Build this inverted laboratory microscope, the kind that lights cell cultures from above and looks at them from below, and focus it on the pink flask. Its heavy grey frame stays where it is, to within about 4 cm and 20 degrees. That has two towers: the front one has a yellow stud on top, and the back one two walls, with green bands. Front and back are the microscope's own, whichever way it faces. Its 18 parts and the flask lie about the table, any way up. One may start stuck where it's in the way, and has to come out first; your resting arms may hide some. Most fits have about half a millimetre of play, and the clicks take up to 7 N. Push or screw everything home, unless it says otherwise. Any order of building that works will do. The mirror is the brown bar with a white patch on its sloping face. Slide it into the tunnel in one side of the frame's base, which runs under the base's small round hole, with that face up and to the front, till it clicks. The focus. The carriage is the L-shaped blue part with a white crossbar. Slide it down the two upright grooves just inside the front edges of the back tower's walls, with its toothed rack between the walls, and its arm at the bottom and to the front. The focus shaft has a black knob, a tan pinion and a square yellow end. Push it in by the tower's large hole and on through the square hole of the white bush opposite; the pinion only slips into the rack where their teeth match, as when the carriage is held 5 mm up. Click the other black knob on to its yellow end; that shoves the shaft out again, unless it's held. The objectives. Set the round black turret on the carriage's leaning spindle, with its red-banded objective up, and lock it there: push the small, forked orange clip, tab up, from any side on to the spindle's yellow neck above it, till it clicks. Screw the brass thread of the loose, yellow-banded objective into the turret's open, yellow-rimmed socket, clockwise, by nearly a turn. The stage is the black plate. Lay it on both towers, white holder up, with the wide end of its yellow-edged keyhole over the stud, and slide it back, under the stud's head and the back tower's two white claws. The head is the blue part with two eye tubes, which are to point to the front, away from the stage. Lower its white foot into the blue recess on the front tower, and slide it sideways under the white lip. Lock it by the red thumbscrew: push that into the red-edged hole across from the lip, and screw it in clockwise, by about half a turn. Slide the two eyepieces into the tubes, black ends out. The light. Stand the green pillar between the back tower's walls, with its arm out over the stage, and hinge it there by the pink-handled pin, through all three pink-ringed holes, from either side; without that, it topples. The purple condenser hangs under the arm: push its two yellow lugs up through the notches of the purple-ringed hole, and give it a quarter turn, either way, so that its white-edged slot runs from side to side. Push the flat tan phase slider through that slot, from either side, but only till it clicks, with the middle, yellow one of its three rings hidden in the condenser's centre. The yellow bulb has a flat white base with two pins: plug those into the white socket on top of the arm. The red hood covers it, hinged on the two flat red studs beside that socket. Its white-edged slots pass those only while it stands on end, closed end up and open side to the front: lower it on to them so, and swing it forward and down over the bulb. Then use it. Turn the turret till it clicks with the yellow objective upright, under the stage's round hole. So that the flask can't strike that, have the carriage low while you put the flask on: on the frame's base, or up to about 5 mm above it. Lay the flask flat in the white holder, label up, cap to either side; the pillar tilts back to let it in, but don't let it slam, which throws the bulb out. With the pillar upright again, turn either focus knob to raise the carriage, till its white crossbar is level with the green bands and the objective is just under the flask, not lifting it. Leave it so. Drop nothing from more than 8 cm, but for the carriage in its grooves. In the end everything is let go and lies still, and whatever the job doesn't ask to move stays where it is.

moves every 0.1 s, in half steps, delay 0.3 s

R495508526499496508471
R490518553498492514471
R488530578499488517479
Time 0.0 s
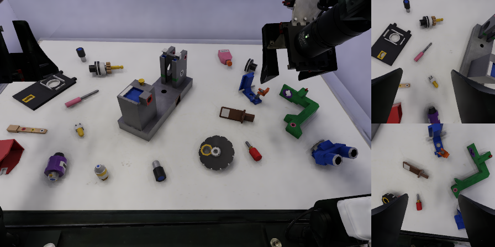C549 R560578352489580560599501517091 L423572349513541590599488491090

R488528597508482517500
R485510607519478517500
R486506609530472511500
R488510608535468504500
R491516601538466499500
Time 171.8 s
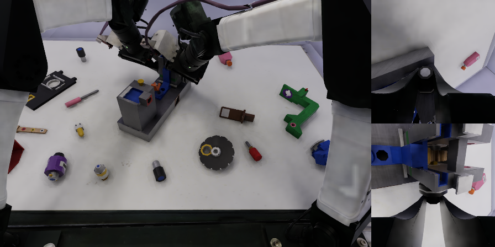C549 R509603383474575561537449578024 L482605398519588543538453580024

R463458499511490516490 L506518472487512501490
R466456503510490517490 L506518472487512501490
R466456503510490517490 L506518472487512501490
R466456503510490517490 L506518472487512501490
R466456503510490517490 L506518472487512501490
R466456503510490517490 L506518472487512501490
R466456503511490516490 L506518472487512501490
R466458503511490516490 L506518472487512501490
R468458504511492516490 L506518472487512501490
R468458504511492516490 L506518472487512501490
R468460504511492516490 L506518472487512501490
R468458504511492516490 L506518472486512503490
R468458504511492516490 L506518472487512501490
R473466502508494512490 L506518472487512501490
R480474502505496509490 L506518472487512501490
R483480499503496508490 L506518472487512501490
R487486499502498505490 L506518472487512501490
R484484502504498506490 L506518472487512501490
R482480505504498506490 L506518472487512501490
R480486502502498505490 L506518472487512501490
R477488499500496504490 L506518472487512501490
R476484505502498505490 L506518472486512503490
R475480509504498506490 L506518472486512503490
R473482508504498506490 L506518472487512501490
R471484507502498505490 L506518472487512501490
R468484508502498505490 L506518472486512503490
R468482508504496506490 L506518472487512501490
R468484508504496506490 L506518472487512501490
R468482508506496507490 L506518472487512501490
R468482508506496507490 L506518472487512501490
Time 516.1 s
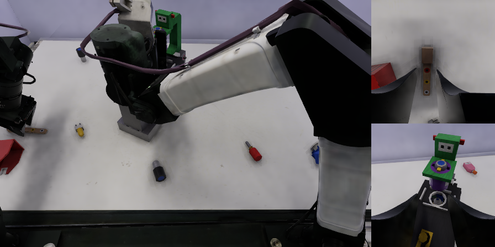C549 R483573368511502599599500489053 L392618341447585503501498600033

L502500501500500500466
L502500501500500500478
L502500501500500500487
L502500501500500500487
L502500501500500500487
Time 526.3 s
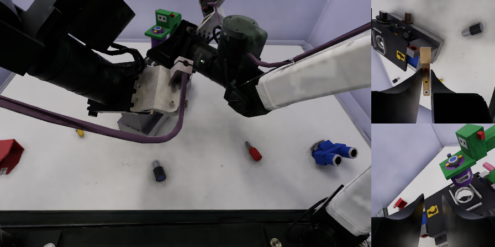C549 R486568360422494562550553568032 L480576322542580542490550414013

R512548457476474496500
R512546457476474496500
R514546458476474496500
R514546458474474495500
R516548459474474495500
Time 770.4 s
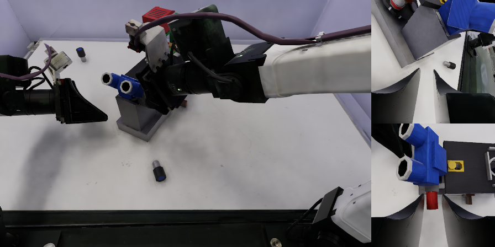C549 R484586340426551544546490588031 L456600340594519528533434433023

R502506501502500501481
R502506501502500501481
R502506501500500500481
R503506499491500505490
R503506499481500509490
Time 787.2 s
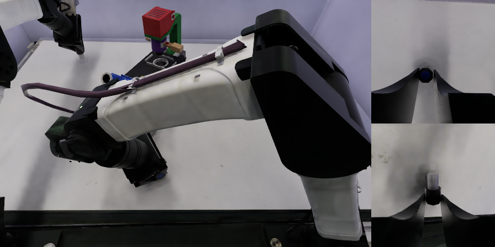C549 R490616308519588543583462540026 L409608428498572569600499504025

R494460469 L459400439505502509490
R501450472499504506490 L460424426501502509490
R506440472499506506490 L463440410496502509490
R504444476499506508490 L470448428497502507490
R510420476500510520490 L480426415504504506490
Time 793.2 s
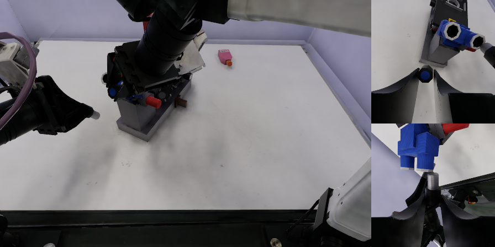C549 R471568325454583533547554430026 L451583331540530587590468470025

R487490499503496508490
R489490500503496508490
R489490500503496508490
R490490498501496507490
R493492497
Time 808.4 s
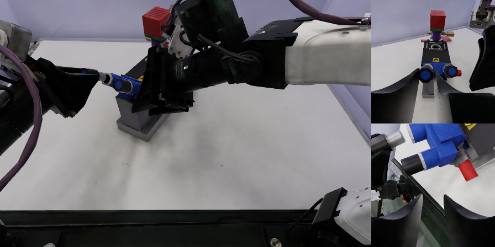C549 R482578324423556529563565542038 L459562333544488589589497455025

R489488491507490505500
R491490492505490504500
R491490490505492504500
R491490492504492506500
R492492492502494505500
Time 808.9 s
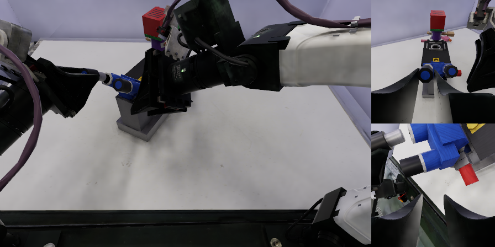C549 R481579324422556528562563547038 L459562333544488589589497455025

R496496494
R498498495
hold
hold
hold
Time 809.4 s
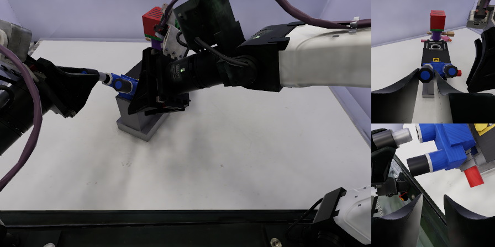C549 R480578323420553526559564550038 L459562333544488589589497455025

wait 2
L499504502
L501506503
L502508505
L501508507
L501504507
L499498506
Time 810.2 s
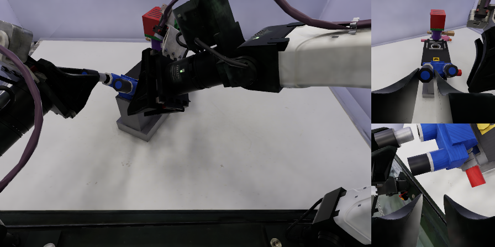C549 R480578323419553526558564550038 L459563333544488589589497455025

L499492506
L500494504
L500494504
L498496504
L498496504
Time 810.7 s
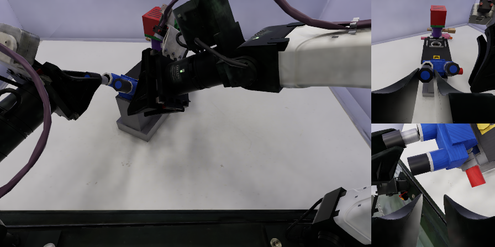C549 R480578323419553526558564550038 L460565334544489589589498455025

L498496504
L499496502
hold
hold
hold
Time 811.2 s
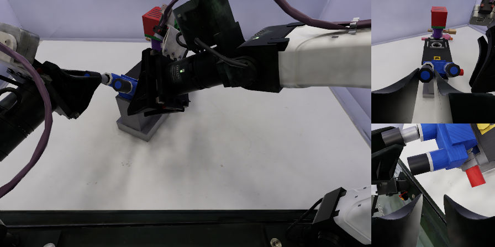C549 R480578323419553526558564550038 L460565335544489589590498456025

hold
L503496499
L502494501
L502494501
L504496502
L504498502
L505498504
L503500503
L503500503
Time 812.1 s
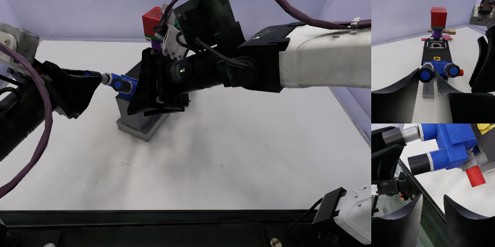C549 R480578323419553526558564550038 L460565335544488589589498455025

hold
hold
hold
hold
L502502501
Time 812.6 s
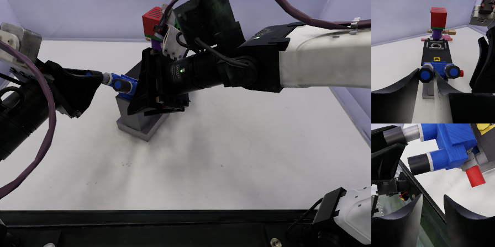C549 R480578323419553526558564550038 L460565335544488589589498455025

L504504502497500501490
L503506503
L505504504495500502490
L504502506493502501490
L504502506490502502490
L505502509488502503490
L507502509487502505490
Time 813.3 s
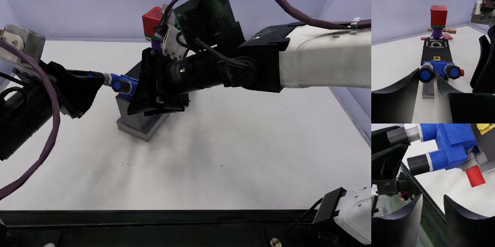C549 R480578323419553526558564550038 L460566336544489589589498455025

L508504512486502507490
L508508512486502507490
L500500500500500500490
L500500500
L499500497
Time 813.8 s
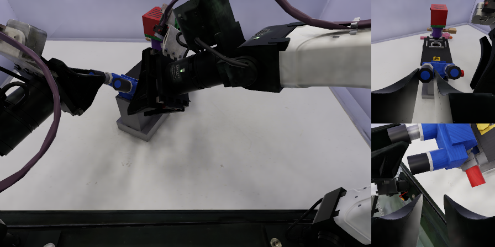C549 R480578323419553526558564550038 L461565337545491589589496455025

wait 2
L500500500494500504490
L500498500489500506490
L501498503484502506490
L500496504482502507490
L502496505484500506490
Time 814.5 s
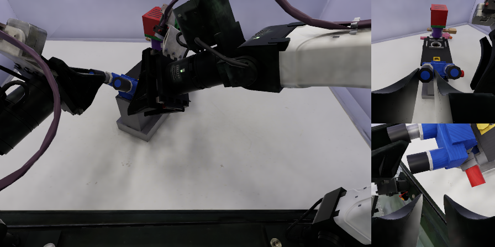C549 R480578323420553526558564550038 L461565337545491589589496455025

L503494503487500505490
L502496505491500505490
L502496505494500504490
L504498506
L503500508
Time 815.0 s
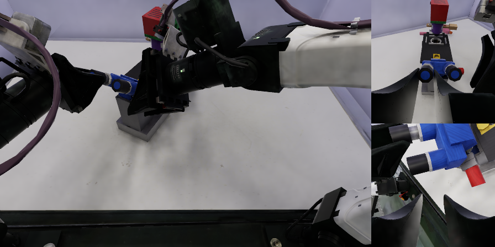C549 R480578323420553526559564550038 L461566337546499589589496454025

L504502511
L504502511
L500500500500500500490
L500500500
hold
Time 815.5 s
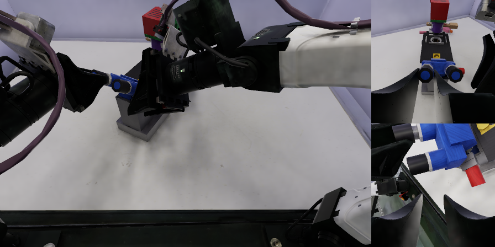C549 R480578323420553526559564550038 L461567338546500589589496454025

L500504500
L500504500
L501504503
L501506503
L502504505
L500506504
L501504503
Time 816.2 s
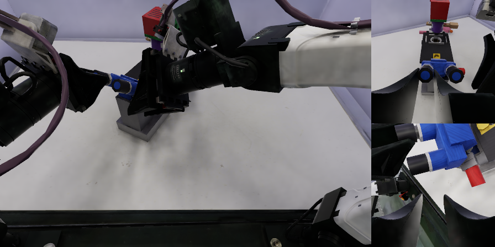C549 R480578323420553526559564550038 L462567339546499589589496454025

hold
hold
hold
hold
R531498509506506496500 L499502502
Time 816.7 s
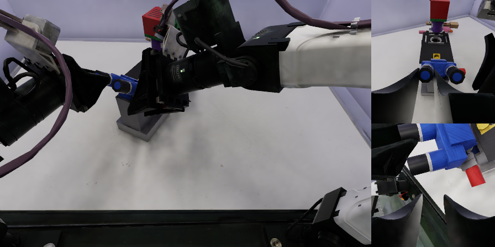C549 R480578323420553526559564550038 L462568339546499589589496454025

R558496516511510494500
R558496516511510494500
R566496533516512494500 L499502502500500500514
R568504545519512491500 L500500500499500502513
R579518549518514488500 L498500499499500502513
R580520556521514487500
R576516561523514486500
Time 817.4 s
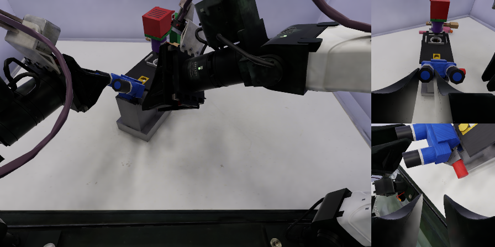C549 R488576325422552533562561550038 L462568340546499589589496454030

R571516563523512486500 L500504500
R568516569523512486524 L496504494
R568514571525514487524 L493504486
R564510573527514488518 L491504481
R560506578529512489500 L488504477
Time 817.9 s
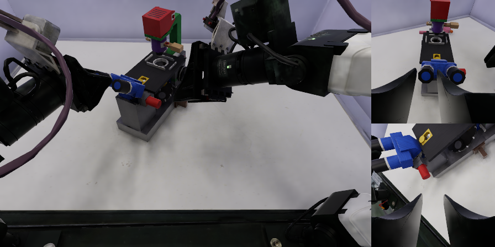C549 R503580336430554547571552547041 L462568340546499589589496454037

R558502584532512487500 L489512476
R556502587532512487500 L489522476494500504500
R553512590528514486500 L487524470492500503500
R552518592526514485500 L484524467494500504500
R551518594526514485500 L485524465491500505500
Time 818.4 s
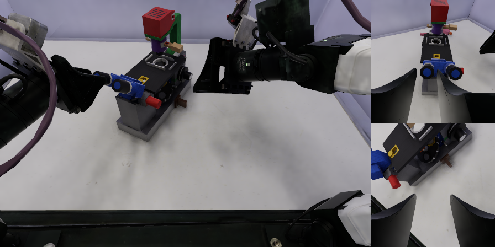C549 R518582349441552562581539544062 L460565336546496589589495454037

R549516598528514486500 L474522476491498507500
R546514600530514487500 L461516485487498510500
R543514601530514487500 L450510494487496510500
R541512603530514487500 L440492492482498507500
R540510604530516485500 L444468483480506502500
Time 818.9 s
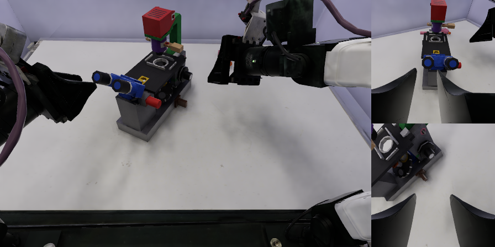C549 R528587364451550572587528539062 L455565331545497589589495455037

R538504608532516486500 L446450474479510498500
R539498612533516488500 L469454487476518490500
R540490620535516489500 L498472499470526483500
R540482624539518491500 L520482515466530477500
R536482624540516489500 L528494541465530474500
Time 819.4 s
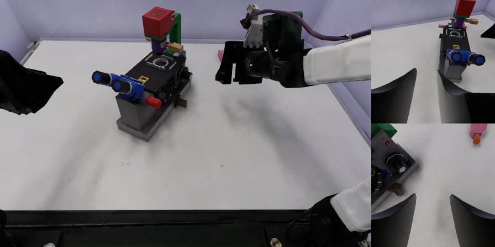C549 R534596376462548579592519534062 L439562332536505593593494465037

R535486622538516488500 L528492556472524473500
R534488619535516489500 L526488570479522473500
R530486617534514491500 L528486577488518477500
R524488615532514492500 L528482582496514479500
R519488613532512492500 L529480584502514481500
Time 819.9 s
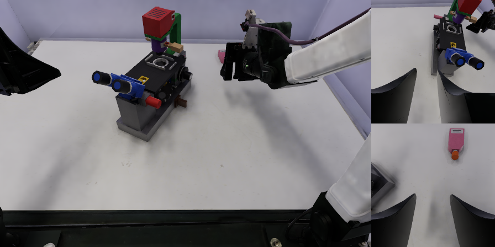C549 R541604395473541587596508526062 L440566341549524584586470459037

R515482587527510494500 L526468561508510486500
R512484573522508494500 L530470561510512487500
R511484566519506495500 L537478562508512486500
R510486574521506496500 L542494575504514485500
R509488560517506496500 L534492558503510488500
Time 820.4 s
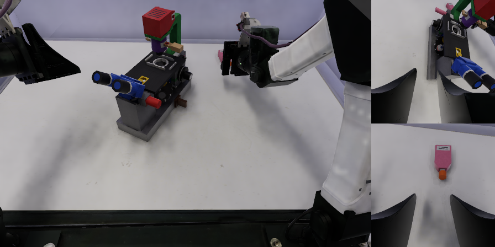C549 R544608408479535591598502521062 L441574353554530579581455461037

R510492548514504497500 L535494556503510488500
R510488543513504499500 L538490558506510487500
R508486547513504499500 L546502570503512484500
R508486543513504499500 L538500553504512486500
R506488535512504498500 L540506548500512485500
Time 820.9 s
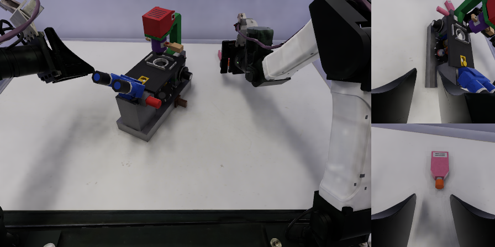C549 R544610415482532593598500519062 L445581363559531575576447462037

R505486533512502498500 L544502549503512484500
R505484535512502498500 L554510562499512482500
R505484535512502498500 L547506548500512485500
R507486529512502498500 L547506542498510484500
R506486527512502498500 L546498539501510483500
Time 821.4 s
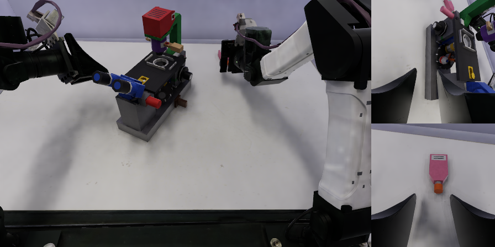C549 R544611418482531593598500519062 L451592373565532569569437464037

R507484525512502498500 L551498544501512483500
R507484525512502498500 L549502538498512484500
R507484525512502498500 L538492527501510487500
R506486522509502499500 L535482524503508488500
R504488515507502499500 L535478524503508488500
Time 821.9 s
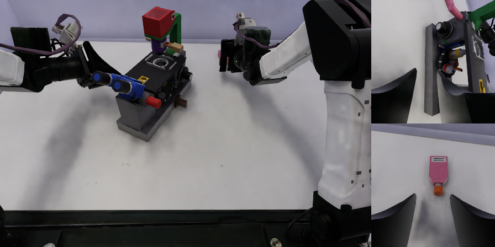C549 R544611419482531593598500519062 L456599378569532565563429468037

R503490508 L536480527503508488500
R501494503 L536484522502510490500
L533486519502508490500
L528480516503508493500
L528478516504508491500
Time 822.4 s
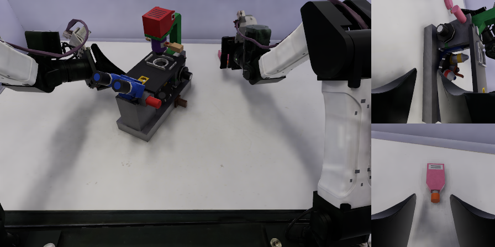C549 R545609422483526595598498518062 L460603381572531562557423471037

L530478517504508491500
L531478518503508493500
L529480515505508493500
L525476513506508496500
L520476509506506496500
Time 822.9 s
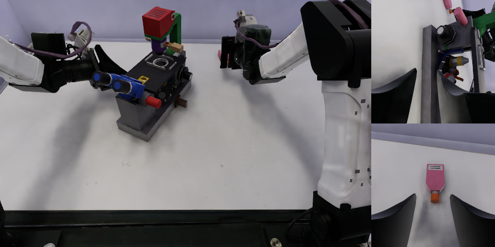C549 R545609422483526595598498518062 L462604382574530560554420473037

L518478510508506497500
L518478510508506497500
L518478510507506499500
L517480507507506499500
L511486505504504500500
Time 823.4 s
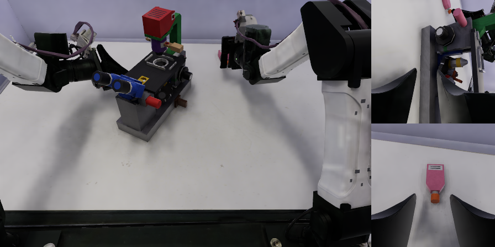C549 R545609422483526595598498518062 L463603383575529559553419473037

L504496500
hold
hold
hold
R500506504
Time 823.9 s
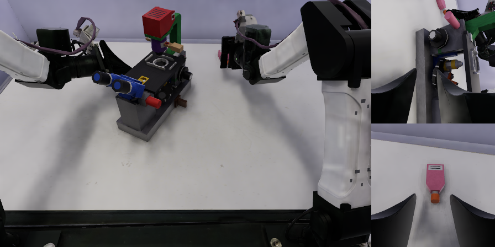C549 R545609422483526595598498518062 L465601384577527558551420469037

R501510509
R501512513
R501518513
R503522512497502501500
R504520511
R503518512
R504516515
R504514517
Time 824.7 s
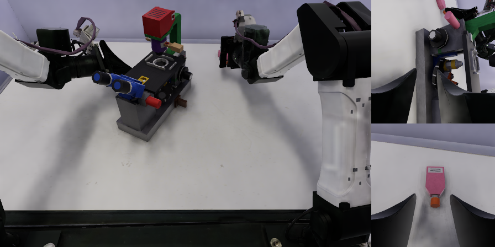C549 R545610424484526595598498518062 L465601384577527558551420469037

R504516517
R504520515496504500500
R503520512
R503520512
R501520513
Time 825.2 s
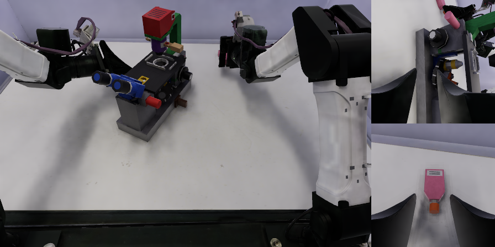C549 R545612427484525595598498517062 L465601384577527558551420469037

R500520515
R501522513
R501520509
R501518509
R502516512
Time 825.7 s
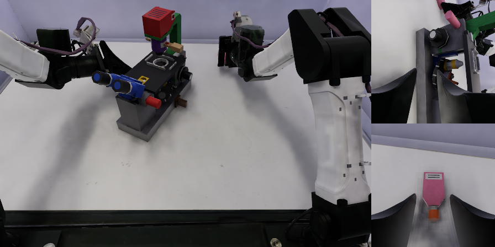C549 R545614431485526595599498516062 L465601384577527558551420470037

R502514510
R503514503
R503514499
R503512499
R503510499
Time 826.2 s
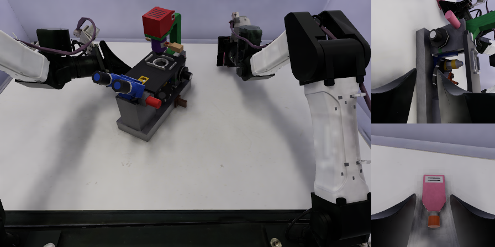C549 R544615433485526595599498516062 L465601384577527558551420470037

R503510499
R503510499
R503508499
R503504499
hold
hold
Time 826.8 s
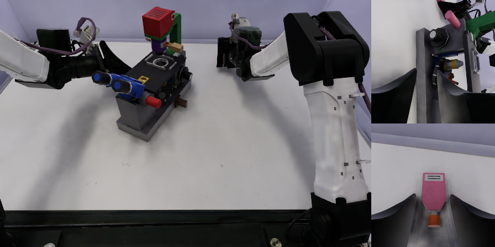C549 R544616433485527595599498516062 L465601384577527558551420470037

hold
hold
hold
R500496500502500501460
R500494500502500501460
R500496500502500501460
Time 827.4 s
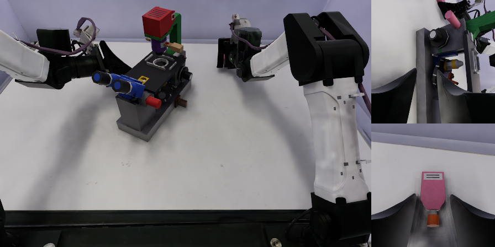C549 R545617433485528595599498516062 L465601384577527558551420470037

R500496500502500501460
R500494500502500501460
R500494500502500501460
R500496500
R500496500
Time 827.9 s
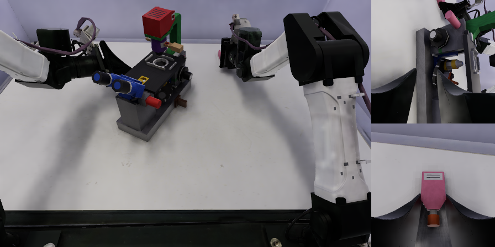C549 R545617433485528595599499515041 L465601384577527558551420470037

R500496500
R500496500
R500496500
R500496500
R500496500
R498496499
R500496500
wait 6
R499486497
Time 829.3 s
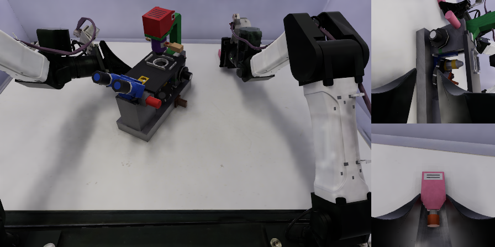C549 R545616433485527595599499515041 L465601384577527558552420470037

R498472499
R491448485497490497490
R483426473494482493490
R472412449491468490490
R461402433492456488490
R456416420490450487490
R454440410488448486490
R462470422486456487490
R462484416486456487490
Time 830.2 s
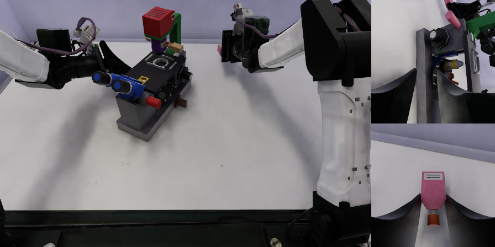C549 R542603425473530592596497529041 L465601384577527558552420470037

R464484412487454490490
R468482412489458491490
R467470410492456494490
R466462407493456495490
R467468405493456495490
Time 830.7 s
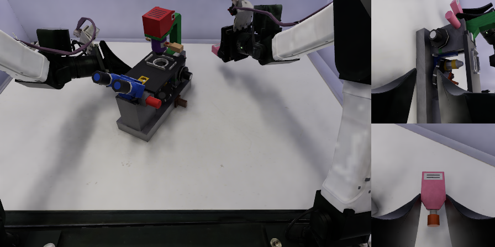C549 R537599413457536582587495548041 L465601384577527558552420470037

R466472398493454497490
R467476394492454499490
R469482391492454499490
R470482389493454501490
R468482386493454501490
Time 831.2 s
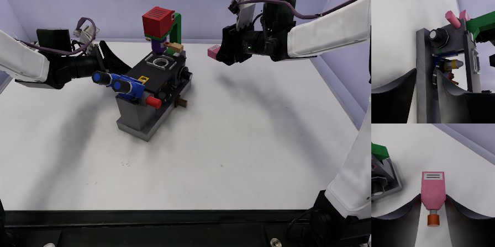C549 R532592397439538569574494568041 L465601384577527558552420470037

R469484384492454503490
R467480384492458503490
R466476383493460506490
R466478392493464506490
R452470405491472505490
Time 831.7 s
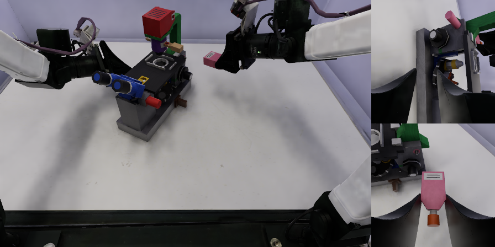C549 R529587381427538556559495580041 L465601384577527558552420470037

R440464417492480503490
R433472434491484501490
R436482446489488500490
R450498470486496498490
R456504485486500498490
